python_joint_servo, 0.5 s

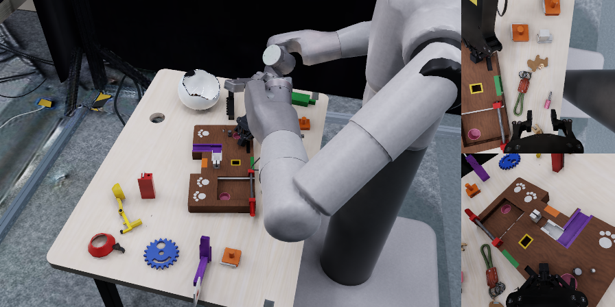R joints 0 19 -22 -84 -4 29 46, 362 -71 43, 26 65 -71, 81 -55 -20, 0. L joints -47 39 84 -114 -43 68 -17, 225 27 111, -10 -30 -95, -98 -14 15, 34. Camera 167 853 984, 17 -67 -72, -97 -24 0
right.servo_j([-0.008, 0.331, -0.382, -1.475, -0.065, 0.504, 0.807])
right.gripper.move(0.000)
left.servo_j([-0.817, 0.673, 1.473, -1.985, -0.757, 1.187, -0.300])
left.gripper.move(0.034)

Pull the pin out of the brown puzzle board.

right.servo_j([-0.011, 0.332, -0.384, -1.472, -0.068, 0.511, 0.804])
left.servo_j([-0.991, 0.738, 1.641, -1.970, -0.889, 1.182, -0.196])
left.gripper.move(0.033)
